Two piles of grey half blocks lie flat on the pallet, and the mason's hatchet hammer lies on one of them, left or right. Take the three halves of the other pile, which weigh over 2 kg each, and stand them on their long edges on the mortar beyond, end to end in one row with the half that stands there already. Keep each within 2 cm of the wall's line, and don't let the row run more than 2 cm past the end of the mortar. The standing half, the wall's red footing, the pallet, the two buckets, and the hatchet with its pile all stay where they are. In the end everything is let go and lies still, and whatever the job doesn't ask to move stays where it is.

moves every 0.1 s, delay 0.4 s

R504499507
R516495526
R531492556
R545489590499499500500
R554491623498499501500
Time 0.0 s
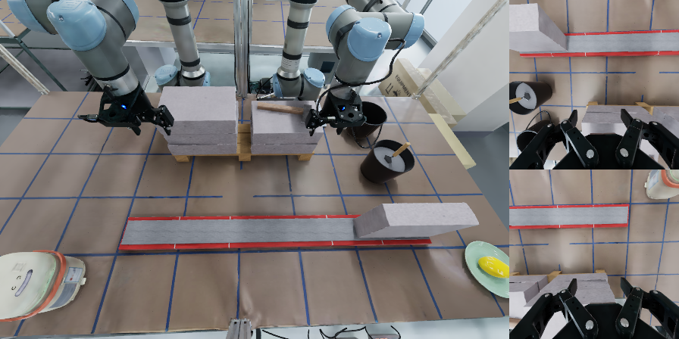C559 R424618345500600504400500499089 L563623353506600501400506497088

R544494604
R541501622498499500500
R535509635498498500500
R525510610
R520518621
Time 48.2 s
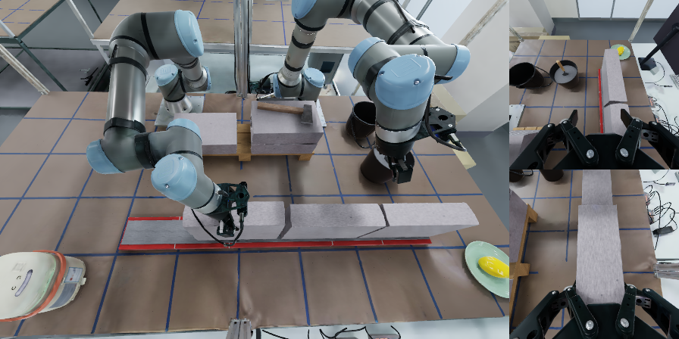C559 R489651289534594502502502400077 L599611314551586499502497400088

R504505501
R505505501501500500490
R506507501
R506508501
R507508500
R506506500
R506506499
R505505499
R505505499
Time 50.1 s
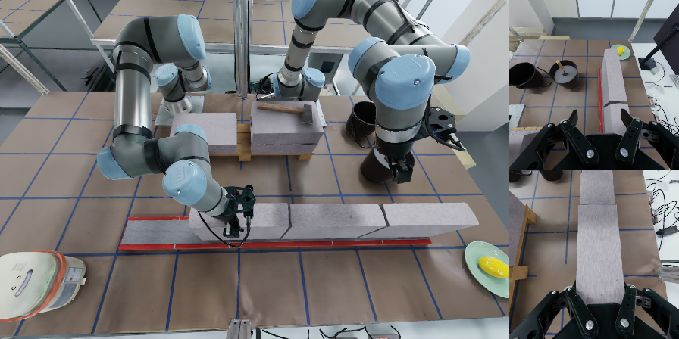C559 R493655289533594504502503400077 L599611314551586499502497400088

R500506501
R500506500
R500506501
R500506500
R500505500
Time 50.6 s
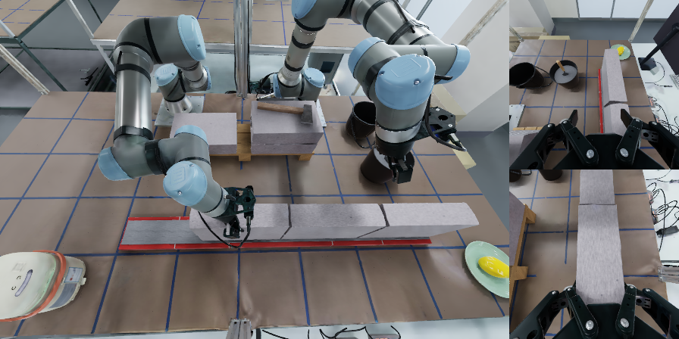C559 R493655289533594504502503400077 L599611314551586499502497400088

R500505500
R500504500
R500503501
R500503501
R500502501
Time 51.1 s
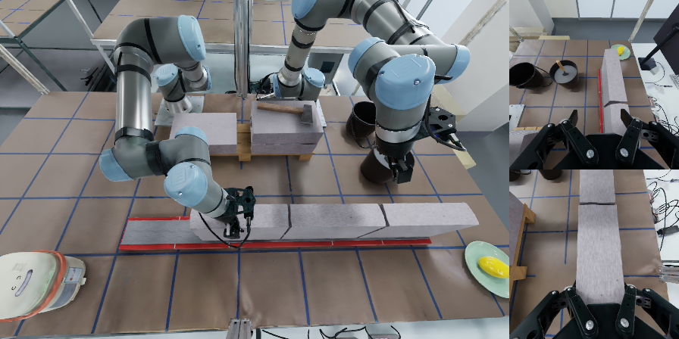C559 R493656289533594504502503400077 L599611314551586499502497400088

hold
hold
R500502500
R500502500
R500503499
R500503500
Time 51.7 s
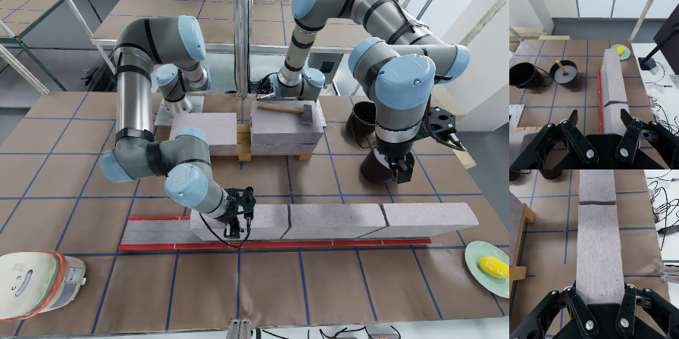C559 R493657289533594504502503400077 L599611314551586499502497400088

R500503500
R500503500
R499503500
R499503500
R500500500
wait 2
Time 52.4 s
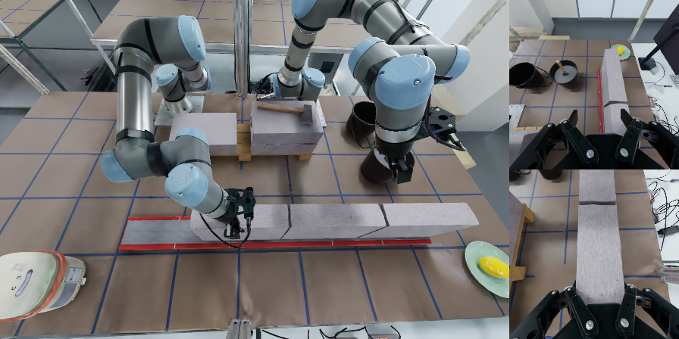C559 R493657289534594504502503400077 L599611314551586499502497400088

hold
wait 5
R500500500500500500514
R500500500500500500513
R500500500500500500513
R500500500500500499513
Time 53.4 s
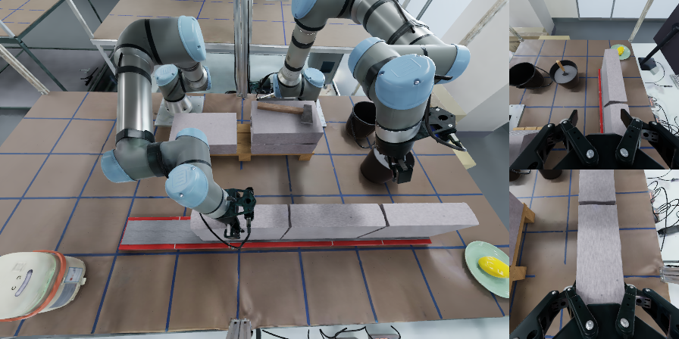C559 R493657289533594504502503400077 L599611314551586499502497400088

R500500500500500500507
hold
R499495500
R499490500
R499472500
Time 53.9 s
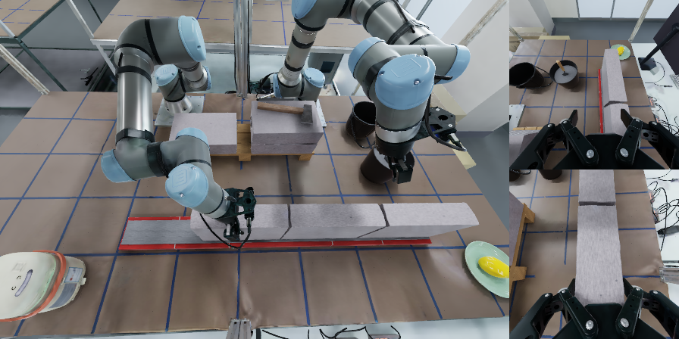C559 R494657289534594504502503400089 L599611314551586499502497400088

R499454500
R494439516
R489430532
R489444531
R491461525
R494478515
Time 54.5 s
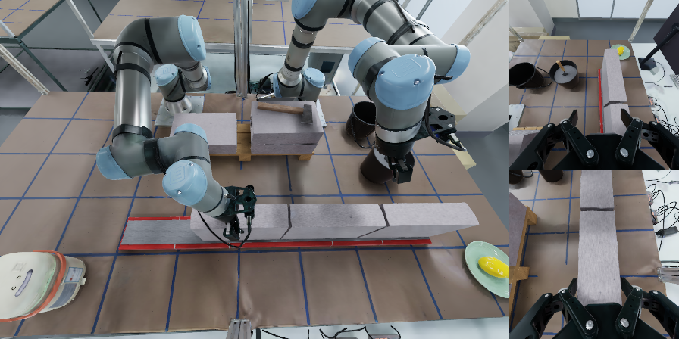C559 R493652289533594504502504400089 L599611314551586499502497400088

R496489508
R498495504
R498498502
hold
hold
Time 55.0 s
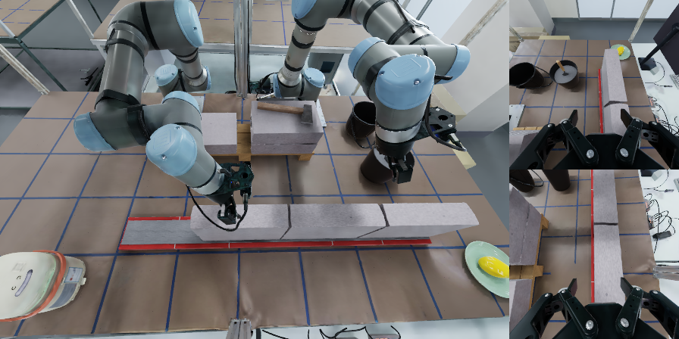C559 R491637296534594504502503400089 L599611314551586499502497400088

R500502498
R501502498
R501502498
R501502498
R501501498
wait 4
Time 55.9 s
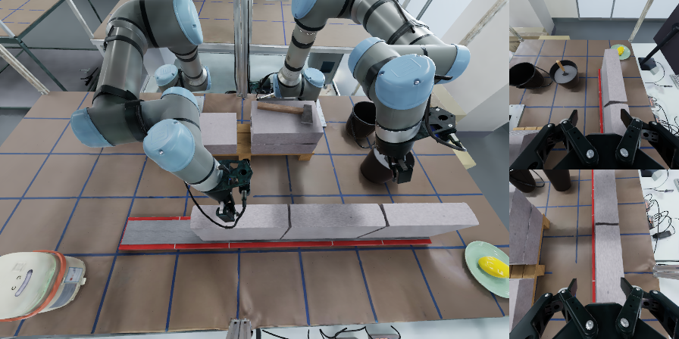C559 R491636297533594504502503400089 L599611314551586499502497400088

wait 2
R500499503
R499497509501503500500
R497493519502506501500
R494487531503510502500
R491482544504514504500
R488479557505518505500
R485478570506522506500
R481478583507525507500
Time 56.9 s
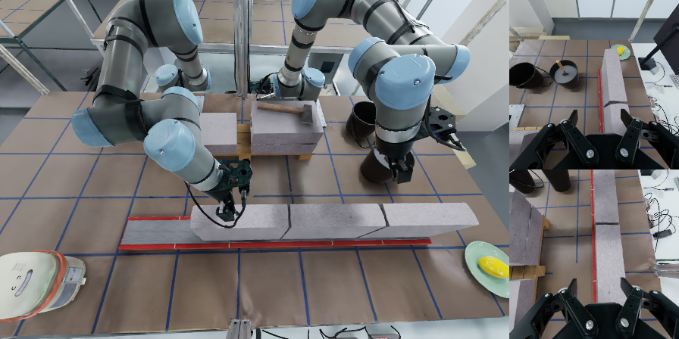C559 R491636299533594504500504400089 L599611314551586499502497400088

R477480594508528508500
R473483604508531509500
R469489613508534509500
R465495621508536510500
R462503626508538510500
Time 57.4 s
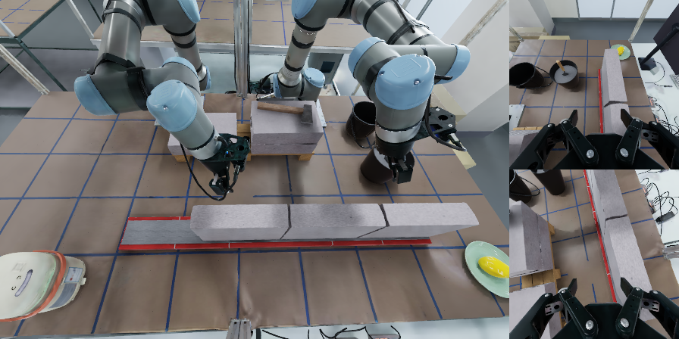C559 R487630316529596504480510402089 L599611314551586499502497400088

R470505597506529507500
R467512599505530508500
R464520602504531508500
R459528611504534509500
R455537617504536509500
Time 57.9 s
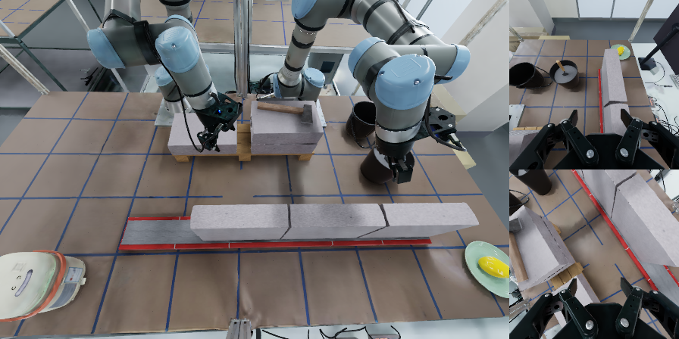C559 R478627350521598504447514417089 L599611314551586499502497400088

R465531590502528507500
R464537589502528507500
R464543586501529507500
R461550589501530507500
R460555589501531507500
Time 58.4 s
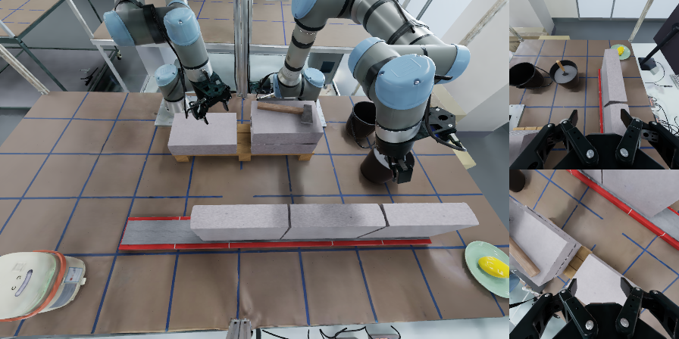C559 R467633382513599503421512440089 L599611314551586499502497400088

R460558583500530507500
R463558575500528506500
R467554565499525506500
R472548554499521505500
R478540542499517504500
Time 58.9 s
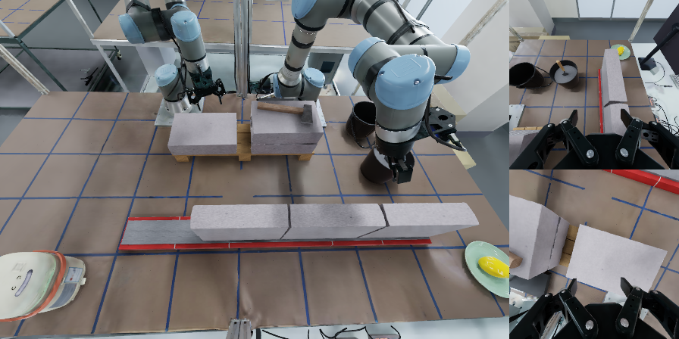C559 R456646409507600502406507467089 L599611314551586499502497400088

R484530529499512503500
R490520518499508502500
R494512510500505501500
R497506505
R498503503
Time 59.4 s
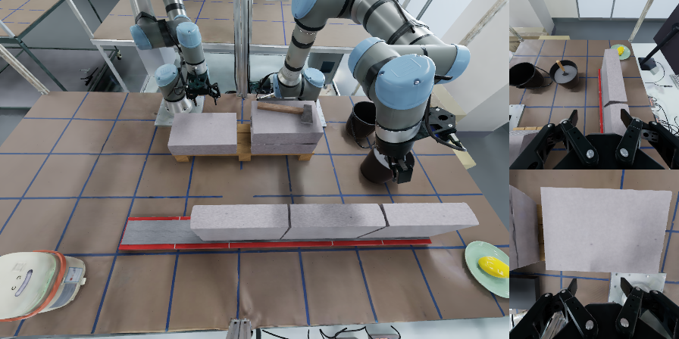C559 R447661428501600500400501492089 L599611314551586499502497400088

R499502501
hold
hold
hold
hold
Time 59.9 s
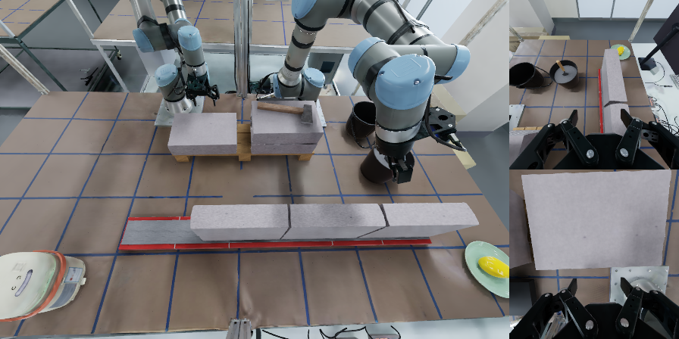C559 R446664431500600500400500497089 L599611314551586499502497400088

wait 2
R500505501
R500511502
R499517503500499500500
R499521504
R499523504
R499524504
R499524504
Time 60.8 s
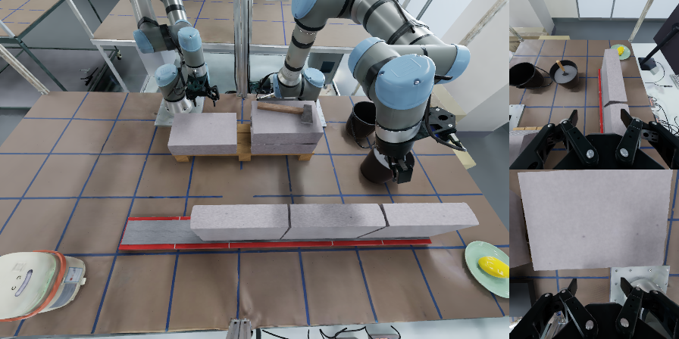C559 R445666431500600500400500498089 L599611314551586499502497400088

R499525504500499500500
R499519503
R500513497
R500508491
R501504486
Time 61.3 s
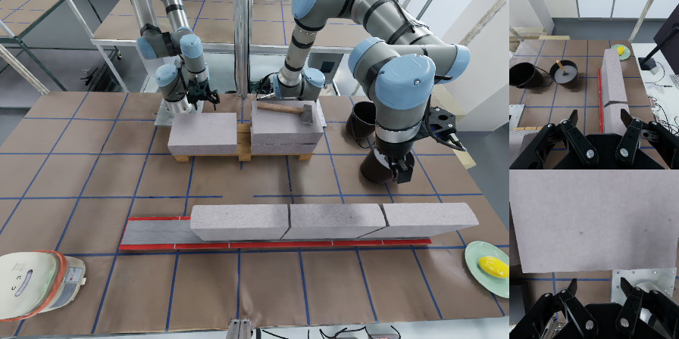C559 R445672432500600500400500497089 L599611314551586499502497400088

R501502482
R501501480
R501499478
R501499478
R501498476
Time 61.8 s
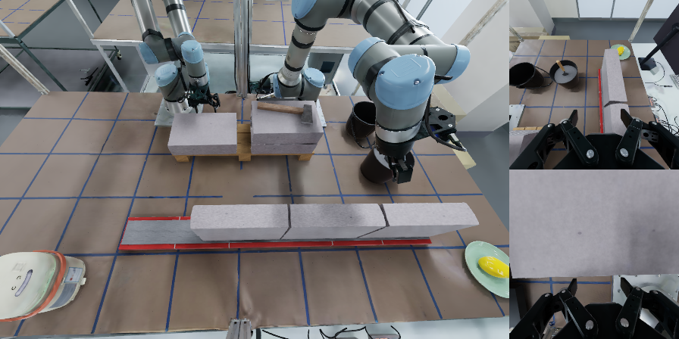C559 R445676431500600500400500496089 L599611314551586499502497400088

R501499476
R502499476
R502499476
R502498476
R501498476
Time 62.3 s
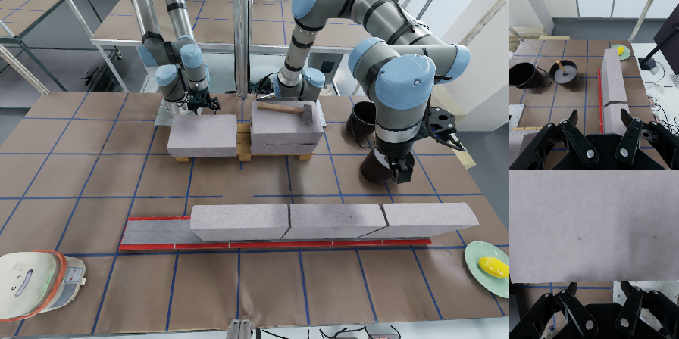C559 R445677425500600500400500496089 L599611314551586499502497400088

R501498476
R501498479
R501499483
R501498491
R500497497
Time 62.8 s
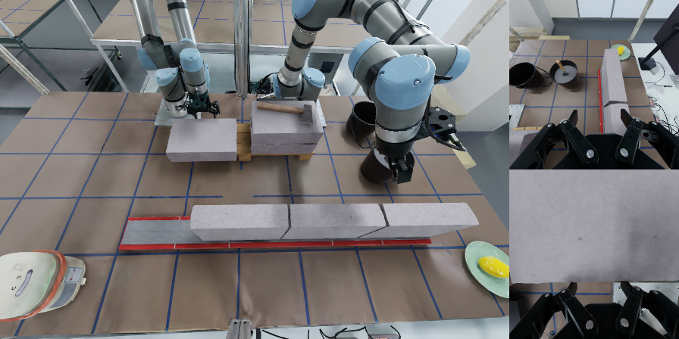C559 R445677419500600500400500496089 L599611314551586499502497400088

R500480502
R500463504
R500458500
R500460496
R502456475504495494500
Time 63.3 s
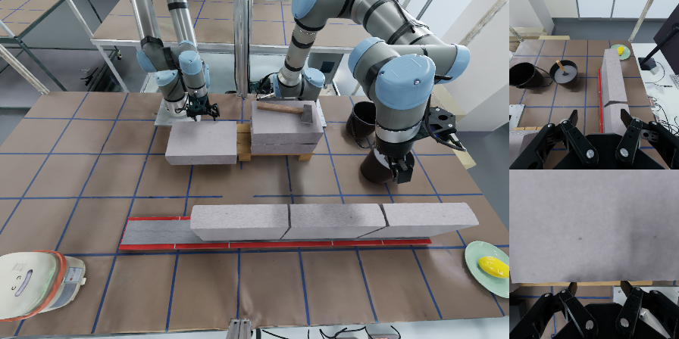C559 R446677415500600500400500496089 L599611314551586499502497400088

R503451456509491488500
R505445440513487483500
R505441430516485479500
R504454443513488483500
R503453440513487482500
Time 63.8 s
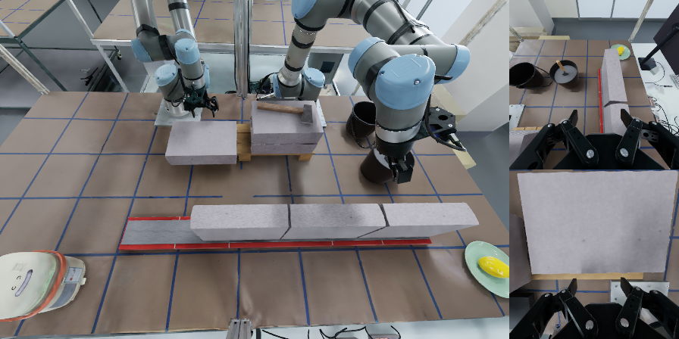C559 R446666414501600501400501495089 L599611314551586499502497400088

R503451438514487481500
R504446431516485479500
R503456445513488483500
R504454441513488482500
R504452439514487482500
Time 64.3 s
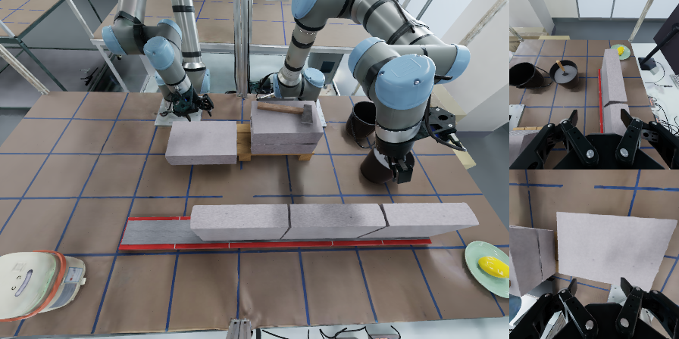C559 R447650396518597516404521483089 L599611314551586499502497400088

R504446432516486480500
R503457445513488484500
R502470461509492488500
R501483477505495493500
R501492489502498496500
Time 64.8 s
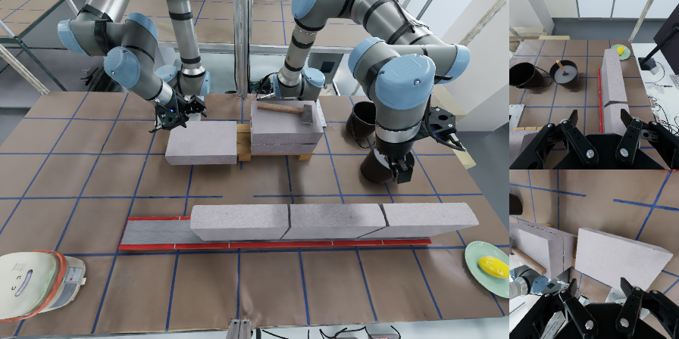C559 R448636378533588534413542475089 L599611314551586499502497400088

R500496495
R500498497
hold
hold
hold
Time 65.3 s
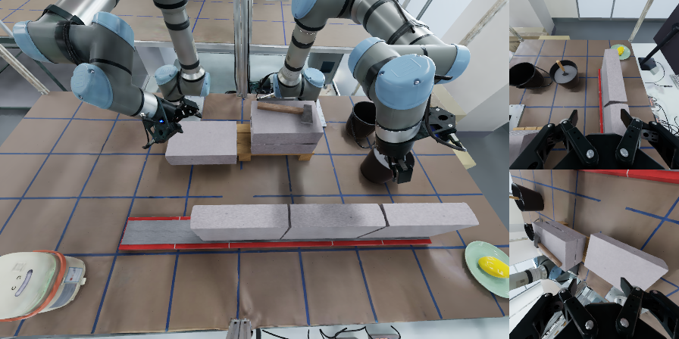C559 R449627367540581544421554472089 L599611314551586499502497400088

hold
R500503500501499500500
R500510498504495498500
R500521495508490495500
R500534491513483491500
R500546488518478486500
R500558486522474480500
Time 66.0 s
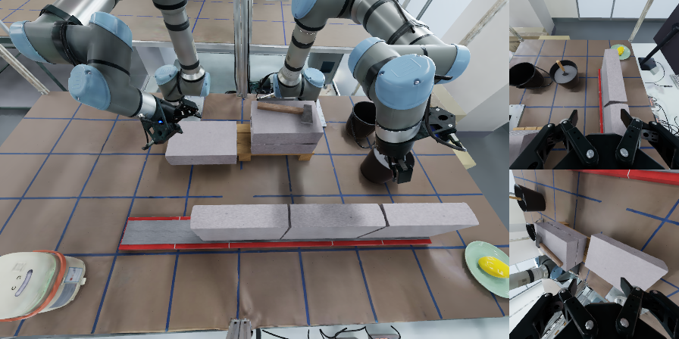C559 R449627366540580545421555472089 L599611314551586499502497400088

R500568486526471475500
R500576488529471470500
R501580491530472466500
R501582494531475464500
R501580497531479463500
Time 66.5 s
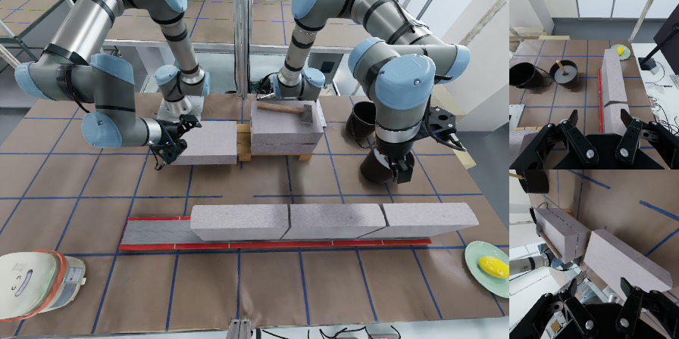C559 R448637363539568562433567468089 L599611314551586499502497400088

R501576500529483464500
R501568502526487467500
R501557503522491472500
R501542503517495479500
R501527503511497486500
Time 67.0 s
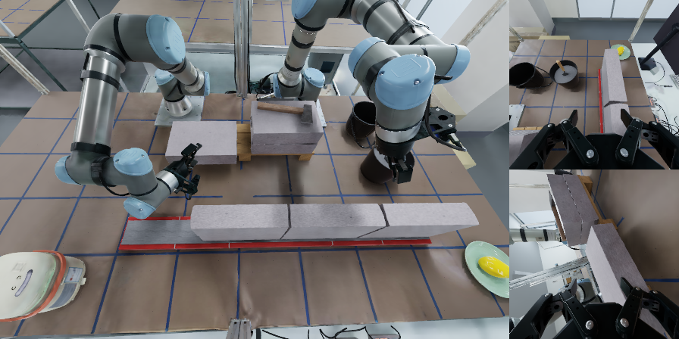C559 R448661360535531588470593479089 L599611314551586499502497400088

R501516502507498492500
R501508501503499496500
R501504501
R500502501
hold
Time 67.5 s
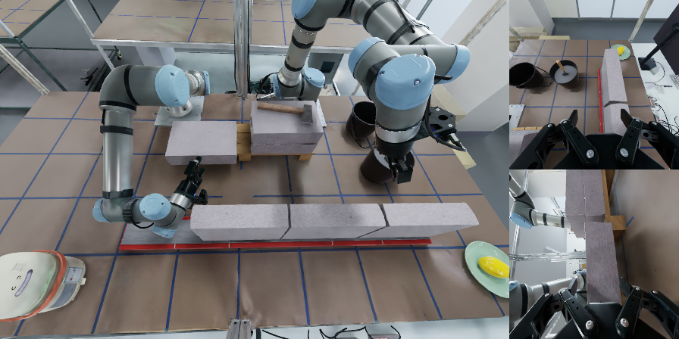C559 R449677360531503595497600498089 L599611314551586499502497400088

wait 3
R500500506
R500500511
R499500516
R499498519
R499498521
R498498522
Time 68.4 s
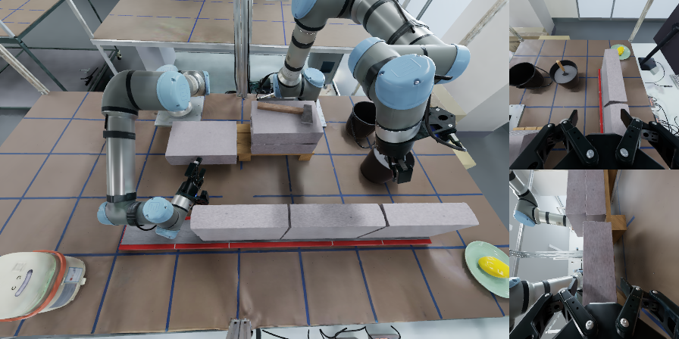C559 R449679361530500595500600500089 L599611314551586499502497400088

R498498522
R498499523
R498499522
R498499522
R498498517
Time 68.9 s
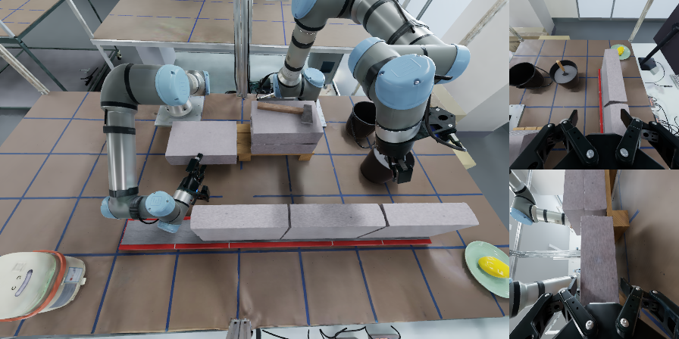C559 R449679367530500595500600500089 L599611314551586499502497400088

R499498511
R499498506500501500462
R499498503500501500462
R499498501500501500462
R499498500
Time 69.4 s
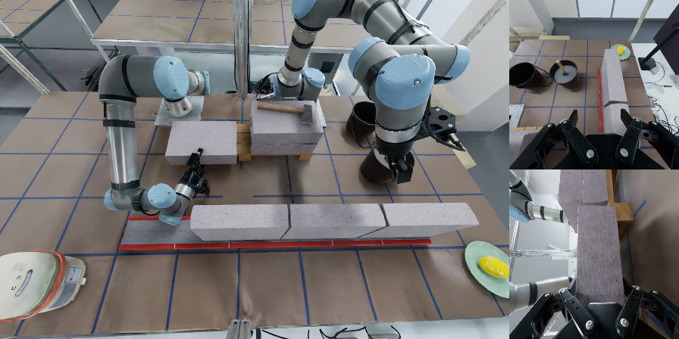C559 R448679373530500595500600500089 L599611314551586499502497400088

R499497496500501500474
R499497496500501500474
R499492497496500500474
R500487499492500500490
R500476502483500499490
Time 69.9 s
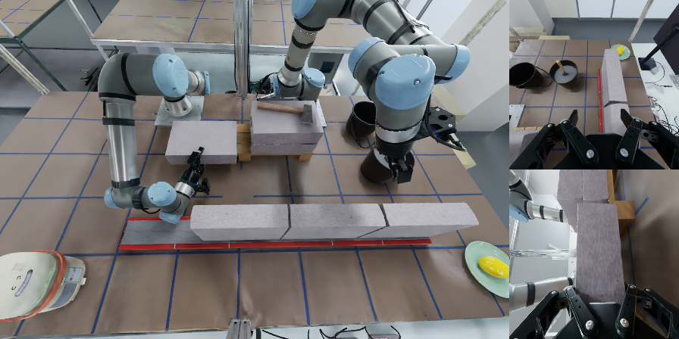C559 R448679375530500595500600500077 L599611314551586499502497400088

R500467505476500499490
R500461508471500499490
R500457510468500499490
R500457512466500498490
R499458514465500498490
R499459516465500498490
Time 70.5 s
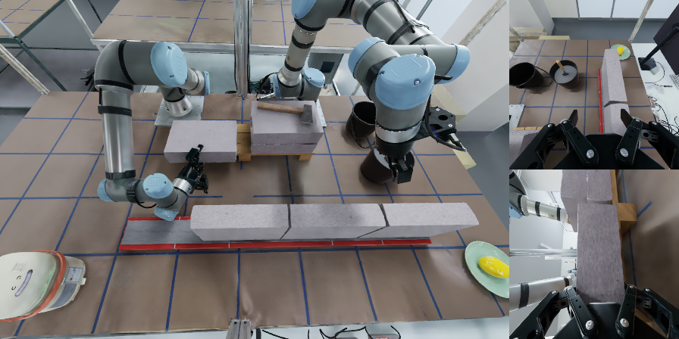C559 R448674375531511595501599489076 L599611314551586499502497400088

R499461517465500498490
R499464517465500498490
R499467519465500498490
R499473520469501498490
R500478520473501499490
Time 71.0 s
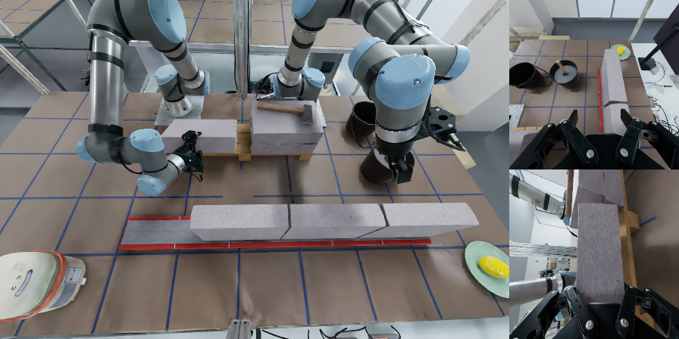C559 R448662379531542585502589455076 L599611314551586499502497400088

R500482520477501499490
R500485520480500499490
R500489516485500499490
R499490517486500499490
R499491518486500499490
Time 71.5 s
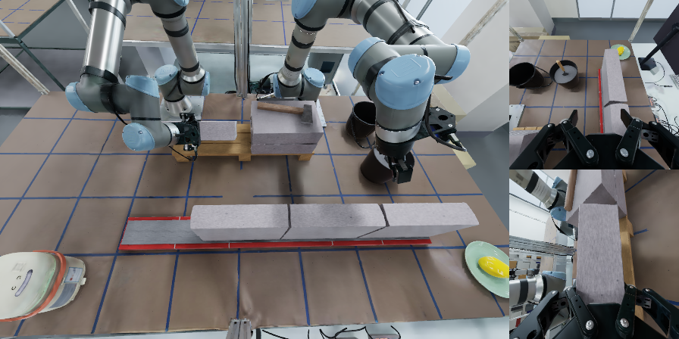C559 R447653384532568566503569428076 L599611314551586499502497400088

R499491519485501499490
R499491520484501499490
R500493517487501499490
R500486523482500499490
R499479530477500499490
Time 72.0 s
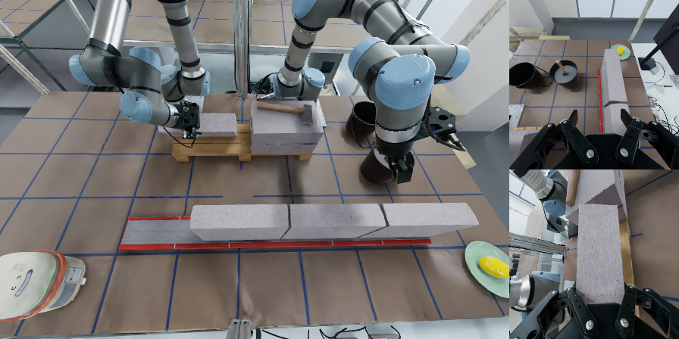C559 R447650390532578554503556417076 L599611314551586499502497400088

R499471537472500499490
R499466542468500498490
R499470533466500498490
R500475522465500498490
R499480507471500498490
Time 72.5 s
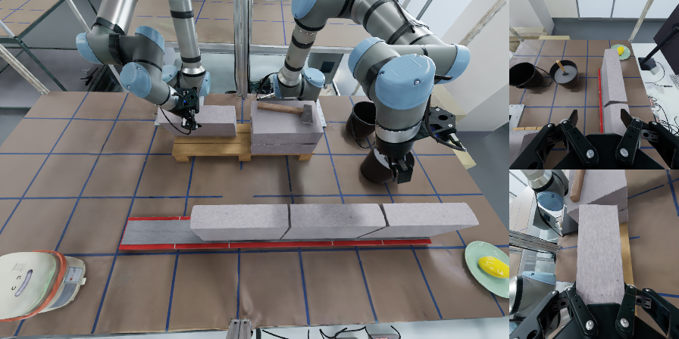C559 R447647397533586539504540409076 L599611314551586499502497400088

R497483497478500499490
R497487493485500499490
R498491493491500499490
R499494495495501500490
R500496497
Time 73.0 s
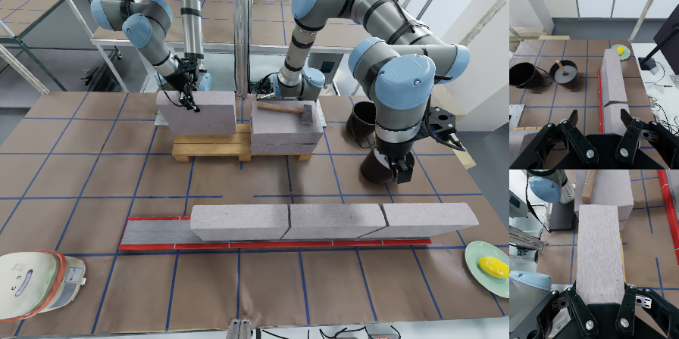C559 R447639406534594509504508400076 L599611314551586499502497400088

R500496498
R500497498
R500497499
R501498499
R501498499
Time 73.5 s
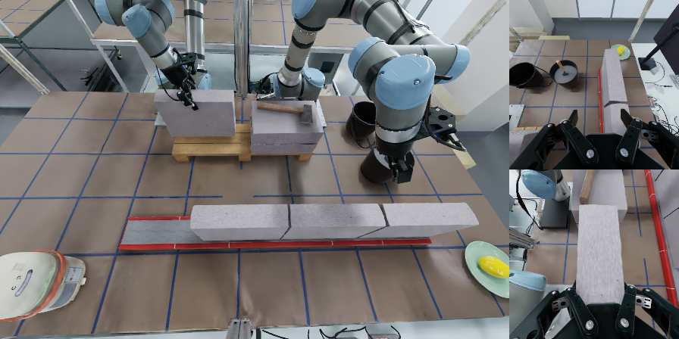C559 R446637405534594500504499400076 L599611314551586499502497400088

R501498499
hold
hold
hold
hold
